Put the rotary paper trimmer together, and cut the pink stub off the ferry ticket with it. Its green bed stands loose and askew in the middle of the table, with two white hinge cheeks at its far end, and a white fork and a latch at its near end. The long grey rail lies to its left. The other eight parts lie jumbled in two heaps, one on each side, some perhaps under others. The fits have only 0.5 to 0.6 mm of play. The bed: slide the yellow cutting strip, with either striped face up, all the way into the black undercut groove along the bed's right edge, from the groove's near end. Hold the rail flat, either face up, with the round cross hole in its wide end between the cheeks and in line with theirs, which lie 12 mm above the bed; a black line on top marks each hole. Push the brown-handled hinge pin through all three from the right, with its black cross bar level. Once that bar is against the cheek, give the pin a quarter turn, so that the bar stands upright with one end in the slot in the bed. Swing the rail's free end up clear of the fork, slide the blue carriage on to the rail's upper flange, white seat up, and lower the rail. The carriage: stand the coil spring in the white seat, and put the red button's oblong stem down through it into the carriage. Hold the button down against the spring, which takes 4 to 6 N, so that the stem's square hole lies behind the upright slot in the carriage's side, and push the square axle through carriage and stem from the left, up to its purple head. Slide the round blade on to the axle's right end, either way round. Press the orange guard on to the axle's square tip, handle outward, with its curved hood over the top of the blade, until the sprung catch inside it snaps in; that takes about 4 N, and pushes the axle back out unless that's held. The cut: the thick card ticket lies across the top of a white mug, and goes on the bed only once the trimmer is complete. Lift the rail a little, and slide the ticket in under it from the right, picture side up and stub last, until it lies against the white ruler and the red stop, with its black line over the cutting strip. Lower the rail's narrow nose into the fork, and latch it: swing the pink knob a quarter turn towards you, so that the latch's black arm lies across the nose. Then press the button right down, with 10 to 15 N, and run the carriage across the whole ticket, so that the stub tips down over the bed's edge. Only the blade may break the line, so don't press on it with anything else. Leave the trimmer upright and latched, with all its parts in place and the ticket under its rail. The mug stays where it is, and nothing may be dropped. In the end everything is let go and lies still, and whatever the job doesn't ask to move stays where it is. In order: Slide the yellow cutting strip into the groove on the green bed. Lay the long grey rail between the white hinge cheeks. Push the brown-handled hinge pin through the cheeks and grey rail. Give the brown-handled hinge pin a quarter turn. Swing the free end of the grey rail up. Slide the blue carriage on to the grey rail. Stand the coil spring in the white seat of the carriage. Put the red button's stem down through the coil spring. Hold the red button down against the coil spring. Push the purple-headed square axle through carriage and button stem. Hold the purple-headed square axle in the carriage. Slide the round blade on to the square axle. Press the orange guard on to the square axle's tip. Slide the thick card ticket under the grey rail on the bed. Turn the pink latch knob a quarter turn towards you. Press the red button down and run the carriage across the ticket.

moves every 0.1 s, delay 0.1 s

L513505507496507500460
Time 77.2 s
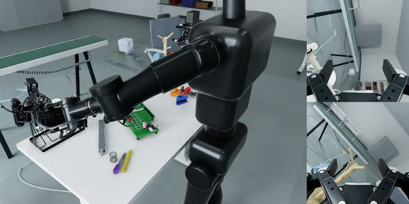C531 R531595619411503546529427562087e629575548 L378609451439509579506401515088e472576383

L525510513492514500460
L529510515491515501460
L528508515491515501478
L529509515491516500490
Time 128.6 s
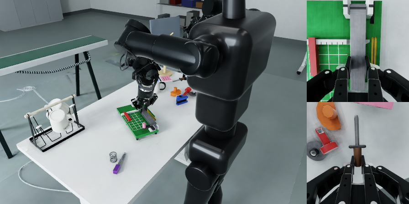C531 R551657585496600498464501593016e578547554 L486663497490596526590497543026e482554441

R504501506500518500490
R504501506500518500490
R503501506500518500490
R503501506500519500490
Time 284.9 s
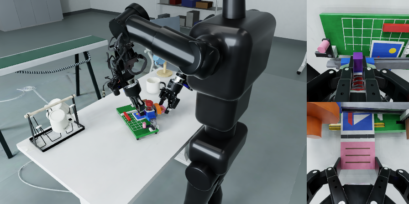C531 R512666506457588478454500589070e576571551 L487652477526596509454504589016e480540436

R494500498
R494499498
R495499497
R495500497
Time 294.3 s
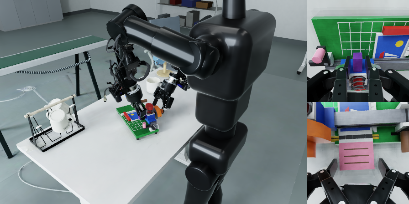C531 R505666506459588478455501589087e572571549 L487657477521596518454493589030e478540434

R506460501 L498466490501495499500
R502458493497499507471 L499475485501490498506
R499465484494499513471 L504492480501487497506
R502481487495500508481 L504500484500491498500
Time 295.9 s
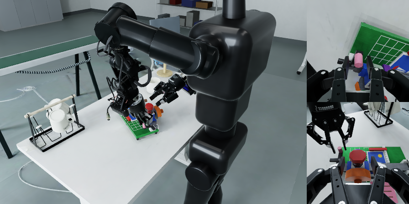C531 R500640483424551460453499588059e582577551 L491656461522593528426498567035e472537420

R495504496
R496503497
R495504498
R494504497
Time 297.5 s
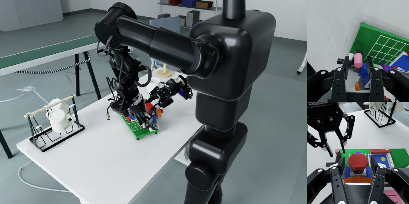C531 R495644480424551460453499588059e578582547 L491656461522593528426498567032e472537420

L501500498500494500490
L503500495500488500500
L504500494500489500500
L505499495500489499500
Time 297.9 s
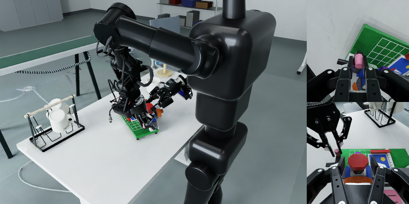C531 R495644480424551460453499588059e578582547 L491656461519593530421497561020e472537419

L506499495500486499500
L506500496500488499500
L507500496500489499500
L507499496500487500500
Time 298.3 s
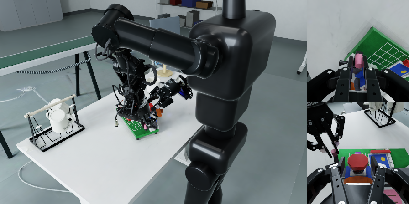C531 R495644480424551460453499588059e578582547 L493656459513593533411497545020e471538416

L507499496500489499500
L508500497500489499500
L507500498500486500500
L508500498500489499500
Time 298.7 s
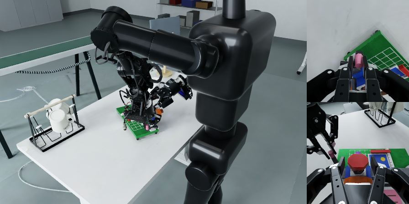C531 R495644480424551460453499588059e578582547 L494656458506593535404496527020e470540414

L508499498500489498500e497509494
L507499499500486499500e497510495
L508500499500489499500
L509500500500489499500
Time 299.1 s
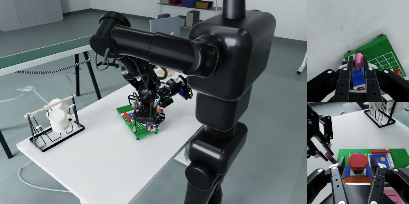C531 R495644480424551460453499588059e578582547 L496656458500593536401497510020e469543413

L509500501500487499500
L509500501500491499500
L507500501500493499500
L506500501500492499500e504500515
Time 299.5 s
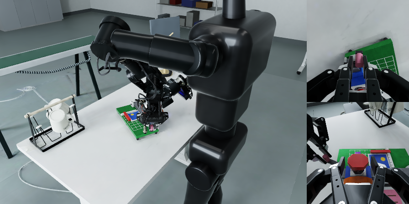C531 R495644480424551460453499588059e578582547 L498656458495593536400497494020e469546415

L507500502500492499500e505498519
L505499502500493501500
L505499503500493500500
L507500502500492499500e506499517
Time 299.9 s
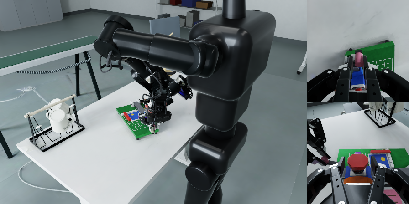C531 R495644480424551460453499588059e578582547 L500656459490593535402497481020e470547420

L506500503500492500500e508497521
L505499503500493500500
L504499503500496500500
L503500501e503498506
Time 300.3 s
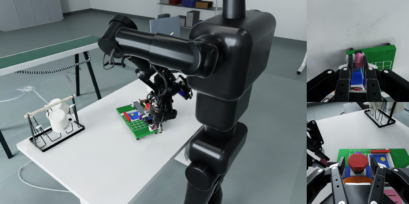C531 R495644480424551460453499588059e578582547 L501656459486593533405497470020e472547425

L503500501e503497505
L500500500500500500500
hold
hold
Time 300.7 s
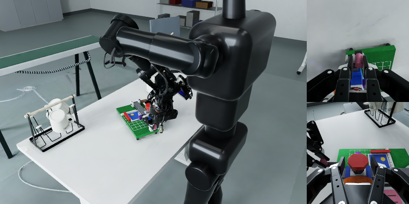C531 R495644480424551460453499588059e578582547 L501656459485593533405496469020e473547427

hold
R500500500500500500477 L501500500500500500520
R500500500500500500477 L500500500500500500520
R500500500500500500485 L500500500500500500513
R500500500500500500493
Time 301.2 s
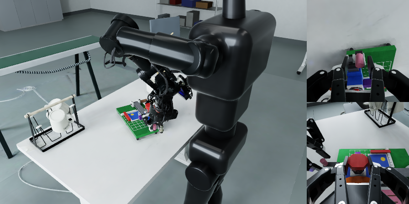C531 R495644480424551460453499588042e578582547 L501656459485593533405496469039e473547427

R500500500500500500493
R500500500500500500493
hold
R501502500 L495486497
R501504500 L490472494
R501505501 L485466495
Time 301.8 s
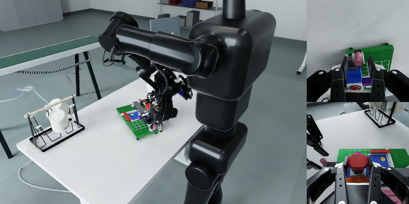C531 R495644480424550460453499588042e578582547 L500653458486594532405496469040e473543425

R501505501 L477477491e505462479
R501505500 L469488485e504469477
R501506500 L465491483
R501505501 L476494489
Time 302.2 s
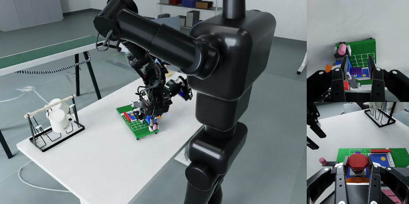C531 R495645480423550460453499588042e579583547 L491645453487594532405497470040e473531415

R502505501 L476494490
R502506501 L472494485
R502507501 L466493483
R502506500 L476495489
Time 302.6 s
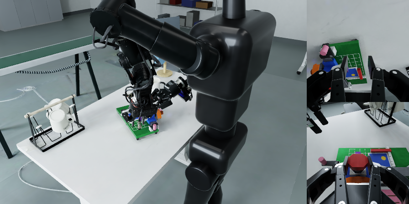C531 R495646480423550459453499588042e579584546 L481643447487594532405497470040e473526405

R502505501 L476495489
R502505501 L471495485
R503505501 L467494483
R503505501 L476495488
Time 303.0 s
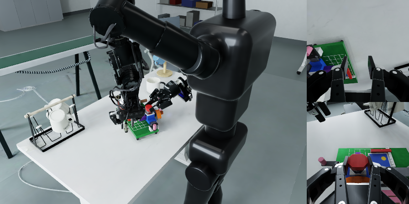C531 R495646480423549459453499588042e579584546 L471642441487594533405497470040e475523396

R503505501 L480495491
R503505501 L481496491
R503505501 L482497491
R503505501 L486497493
